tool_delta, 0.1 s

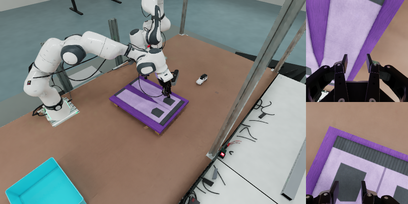R 117 850 867, 31 95 -4, -30 6 -95, 39. L -47 850 1072, 22 97 -14, 33 6 94, 44. Camera 1018, 0 73 68, 100 0 0

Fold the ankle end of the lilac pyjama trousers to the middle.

R495478497498502519501 L533533486498495517501
